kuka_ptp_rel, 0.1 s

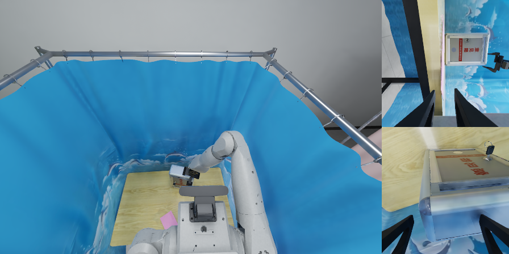R joints 58 -186 -24 107 -27 -7 14, 504 23 291, 24 10 -97, 23 96 16, 89. L joints -47 18 -30 -72 117 -21 74, 40 169 8, 100 -1 -1, 1 -1 100, 26. Camera -42 67 1440, 69 -4 -72, -2 -100 3

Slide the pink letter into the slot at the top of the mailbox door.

R: GRIP(89.1)
L: PTP_REL {A1 0.49, A2 0.16, A3 0.10, A4 -0.92, A5 -0.09, A6 -0.15, A7 -1.45}
L: GRIP(23.4)
